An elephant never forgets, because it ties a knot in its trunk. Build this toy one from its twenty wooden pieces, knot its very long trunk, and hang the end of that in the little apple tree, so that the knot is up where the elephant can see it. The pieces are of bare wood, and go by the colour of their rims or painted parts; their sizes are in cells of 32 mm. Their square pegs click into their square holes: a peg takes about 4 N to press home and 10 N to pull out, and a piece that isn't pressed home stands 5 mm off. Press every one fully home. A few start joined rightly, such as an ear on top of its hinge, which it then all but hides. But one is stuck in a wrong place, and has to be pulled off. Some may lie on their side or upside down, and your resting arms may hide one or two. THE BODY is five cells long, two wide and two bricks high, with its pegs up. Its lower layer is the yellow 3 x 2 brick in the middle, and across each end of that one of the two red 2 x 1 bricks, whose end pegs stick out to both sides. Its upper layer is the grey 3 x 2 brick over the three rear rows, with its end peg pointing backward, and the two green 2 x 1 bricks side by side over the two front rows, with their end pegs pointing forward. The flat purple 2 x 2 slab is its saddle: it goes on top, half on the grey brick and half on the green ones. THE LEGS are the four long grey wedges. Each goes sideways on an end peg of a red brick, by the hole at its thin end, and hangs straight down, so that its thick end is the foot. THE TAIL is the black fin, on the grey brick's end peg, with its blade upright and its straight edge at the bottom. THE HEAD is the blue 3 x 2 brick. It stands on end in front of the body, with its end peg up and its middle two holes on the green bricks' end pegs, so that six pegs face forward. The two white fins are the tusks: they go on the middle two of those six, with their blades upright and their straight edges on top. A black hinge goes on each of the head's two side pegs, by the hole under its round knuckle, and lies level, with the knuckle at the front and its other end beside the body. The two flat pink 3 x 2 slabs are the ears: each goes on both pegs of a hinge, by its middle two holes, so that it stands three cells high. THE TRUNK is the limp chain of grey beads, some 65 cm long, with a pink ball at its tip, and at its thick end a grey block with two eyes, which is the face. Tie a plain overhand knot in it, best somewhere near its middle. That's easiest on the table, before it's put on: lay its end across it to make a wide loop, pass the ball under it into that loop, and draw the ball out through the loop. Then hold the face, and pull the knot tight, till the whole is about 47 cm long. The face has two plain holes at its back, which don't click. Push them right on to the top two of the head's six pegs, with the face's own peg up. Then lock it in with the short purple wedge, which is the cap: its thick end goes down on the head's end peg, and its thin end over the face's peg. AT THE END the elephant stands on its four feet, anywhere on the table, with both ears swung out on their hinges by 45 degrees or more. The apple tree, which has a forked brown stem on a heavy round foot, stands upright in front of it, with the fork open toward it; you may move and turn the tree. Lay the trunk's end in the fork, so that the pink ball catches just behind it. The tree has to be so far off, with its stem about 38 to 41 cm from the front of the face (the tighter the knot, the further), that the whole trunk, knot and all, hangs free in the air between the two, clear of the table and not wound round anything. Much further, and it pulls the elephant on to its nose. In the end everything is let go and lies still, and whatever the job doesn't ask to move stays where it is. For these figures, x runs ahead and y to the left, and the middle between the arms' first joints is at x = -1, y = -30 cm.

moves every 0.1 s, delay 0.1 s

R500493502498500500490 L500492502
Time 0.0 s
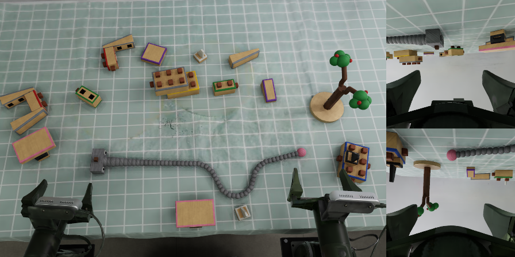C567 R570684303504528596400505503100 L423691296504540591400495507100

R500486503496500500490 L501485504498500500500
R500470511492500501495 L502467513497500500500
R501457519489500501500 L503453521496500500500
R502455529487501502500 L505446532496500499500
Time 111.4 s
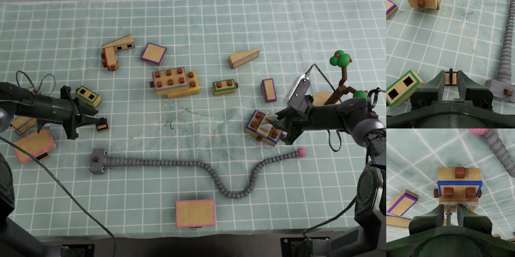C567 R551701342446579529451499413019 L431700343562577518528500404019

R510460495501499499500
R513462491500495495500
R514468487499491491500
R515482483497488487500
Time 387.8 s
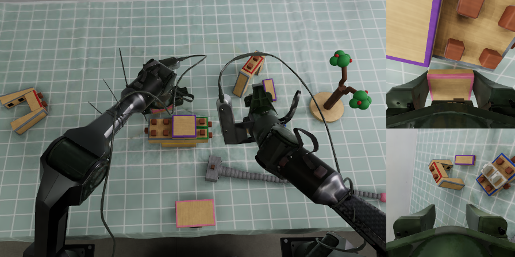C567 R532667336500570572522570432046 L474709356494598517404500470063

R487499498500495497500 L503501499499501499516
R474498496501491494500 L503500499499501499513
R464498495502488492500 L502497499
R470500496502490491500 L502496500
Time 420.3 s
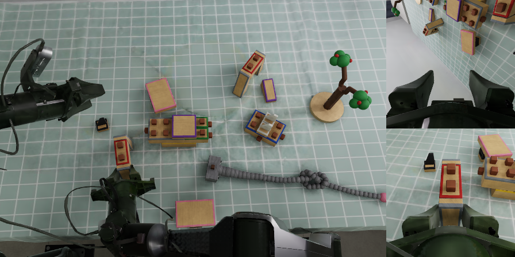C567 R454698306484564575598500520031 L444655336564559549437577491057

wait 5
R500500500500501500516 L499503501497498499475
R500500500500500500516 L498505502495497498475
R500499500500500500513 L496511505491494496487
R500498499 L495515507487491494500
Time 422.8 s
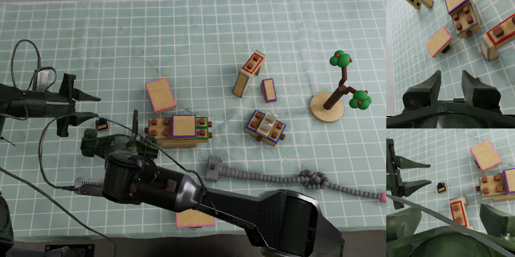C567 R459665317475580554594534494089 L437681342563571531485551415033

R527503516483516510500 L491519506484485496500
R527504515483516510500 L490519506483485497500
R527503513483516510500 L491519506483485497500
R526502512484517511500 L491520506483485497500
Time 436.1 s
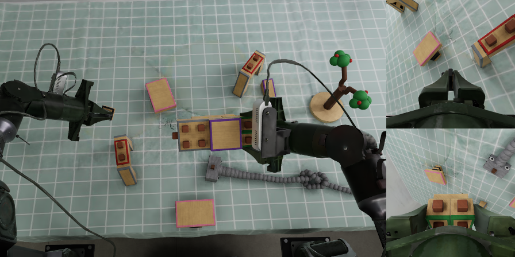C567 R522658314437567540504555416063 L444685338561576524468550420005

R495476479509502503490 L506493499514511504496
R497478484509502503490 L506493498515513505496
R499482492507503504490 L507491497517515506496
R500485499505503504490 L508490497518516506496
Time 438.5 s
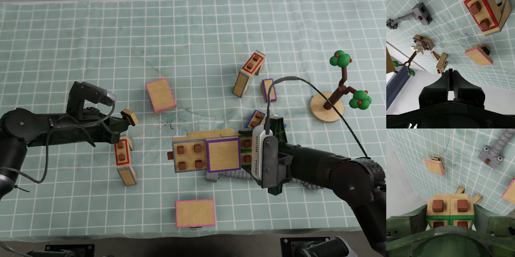C567 R521655306437564543506559420063 L460664323563569536426539554005

R500485505504503504490 L506491494519514506496
R499485505504503504490 L506491494519514506496
R499485505504503504490 L506491494519513506496
R499485505504503504490 L506491493519513506496
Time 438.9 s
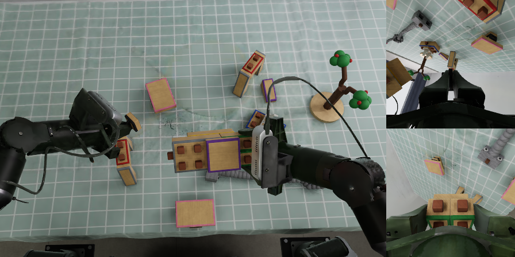C567 R521655306437564543506559420063 L462661319564567538435521573005

R500485505504503504490 L506491493519513506496
R500485505504503504490 L505491493519513506496
R499486504504502503490 L505491493519513506496
R499486504504502503490 L505491493519513506496
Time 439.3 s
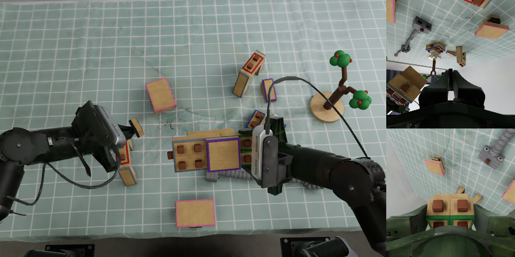C567 R521655306437564543505560420063 L464658315565565540448500585005

R499486504504502503490 L505491493519513505496
R500486504504502504490 L505492493519512505496
R500486504504502503490 L505492493519512506496
R499487504504502503490 L505492493519512506496
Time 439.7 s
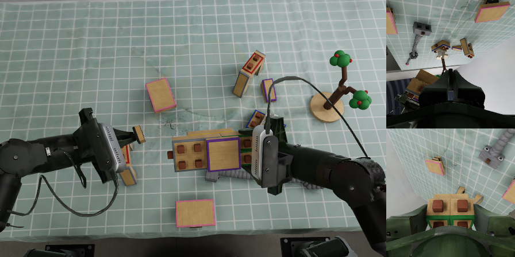C567 R521655306436564544505560420063 L466655311568561541467476591005

R499487504504502503490 L504492493519512506496
R500487504504502503490 L503493493520512506496
R500487504504502503490 L503492493520512506496
R499487503504502503490 L504492493520511506496
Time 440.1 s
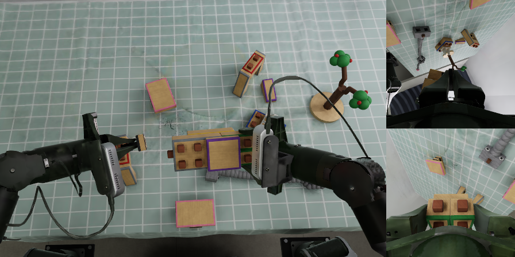C567 R521655307436564544505560420063 L468653307569558543485454588005

R499487503504502503490 L506493494517509505496
R499487503503502503490 L508495496514507504496
R500488504503502503490 L505498500509504502496
R500488503503502503490 L505500504505501501496
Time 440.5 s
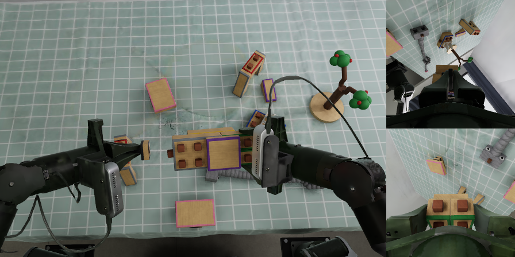C567 R521654307436563544504560420063 L470650304571555543497441580005

R499488503503502503490 L505501505
R499488503503501503490 L507501506
R499488503503501503490 L507501507
R499488503503501502490 L507502507500497499496
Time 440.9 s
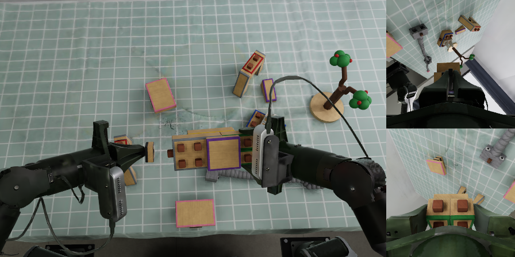C567 R521654307436563544504560420063 L472650303572555543499439579005

R499489503503501502490 L506501508500497499496
R499488503503502502490 L504501508500497499496
R500489503503502502490 L502501508500497499496
R500488503503502503490 L500501508
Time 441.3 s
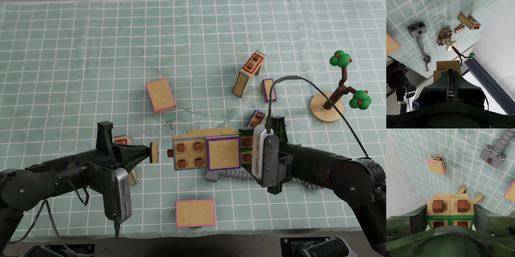C567 R521654307436563544504560420063 L474650303572554544499438578005

R500488504504502503490 L500501508
R499488503504501502490 L500502508
R499488503504501502490 L500502508
R499488503504501503490 L500502507
R500488504504502503490 L500502507
R500488503504501502490 L500502507
R499488503503501503490 L500502507
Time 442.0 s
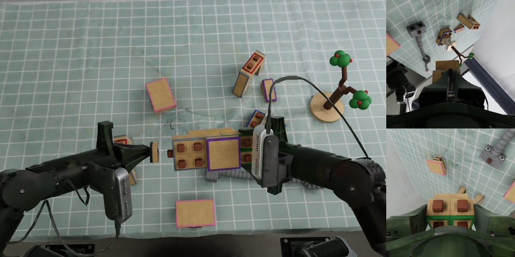C567 R521654307436563544504560420063 L474650303572554544499438578005

R499488503503501503490 L500502507
R499488503503502503490 L500502506
R499488503503501502490 L500503505
R499488503503502502490 L500503505
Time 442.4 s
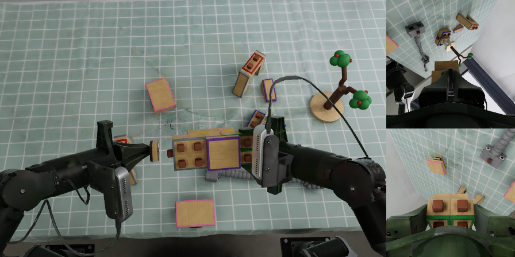C567 R521654307436563544504560420063 L474649303572553545498438578005

R500488503503502502490 L500503505
R500488503503502503490 L500503505
R500488504504501503490 L500503505
R499488503504501502490 L499502504
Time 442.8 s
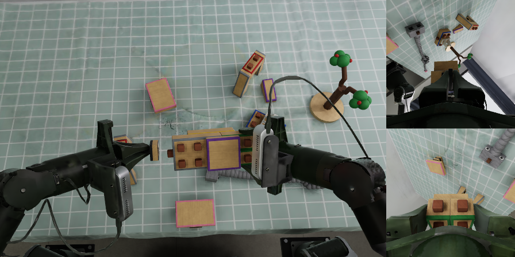C567 R521654307436563544504560420063 L474650304571553545497438578005

R499488503504501502490 L499501502
R499488503503502503490
R500488504503502503490
R500488503503502503490
R500488503503502502490
R499488503503501502490
R499488503503501503490
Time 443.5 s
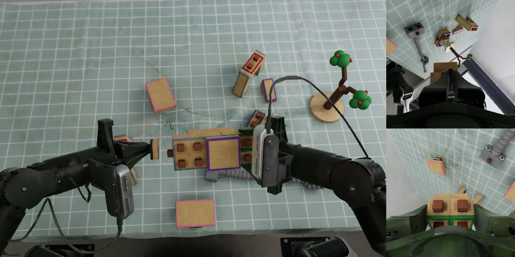C567 R521654307436563544504560420063 L474650304571553545497438578005

R500488503504501502490
R499488503504501502490
R499488503503501503490
R499488503503501503490
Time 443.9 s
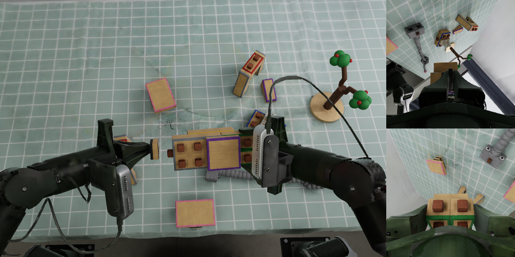C567 R521654307436563544504560420063 L474650304571554545497438578005

R499488503503501502490
R499489503503501502490
R499489503503502502490
R500489503503502502490
R500489503503502503490
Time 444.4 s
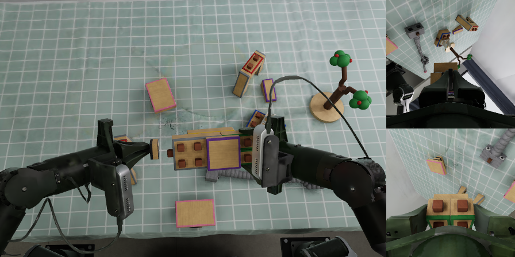C567 R521654307436563544504560420063 L474650304571554545497438578005

R500488504504502503490
R500488503504501502490
R499488503504501502490 L502502499
R499488503504501503490 L503504499
R499488503503501503490 L503505499499499499496
R499488503503501503490 L505506498499499499496
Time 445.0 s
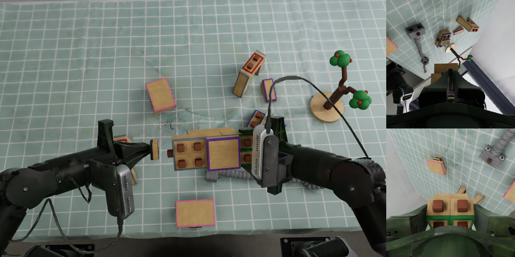C567 R521654307436563544504560420063 L474651304571554545496439579005

R500488503503502502490 L504503498
R500489503503502502490 L504503498499499499496
R500489503503502503490 L504504498499499499496
R500488503504501502490 L504506498
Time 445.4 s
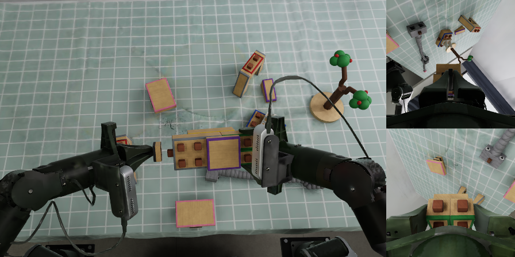C567 R521654307436563544504560420063 L476653304572554545494441580005

R499488503504501502490 L504505498500500499496
R499488503504501502490 L502502499
R499488503504501503490
R500488503504501503490 L502498500
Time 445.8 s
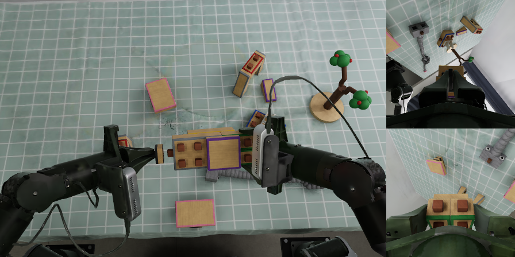C567 R521654307436563544504560420063 L476655303572554544493442581005

R500488503503501502490 L501498500
R499489503503502502490 L501498500
R499489503503502502490 L501498500
R500489503503502503490
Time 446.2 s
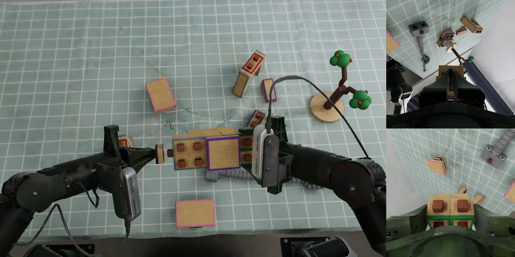C567 R521654307436563544504560420063 L476655303572554544493442581005

R500488504503502503490
R500488503504501502490
R500488503504501502490
R500488503503501503490
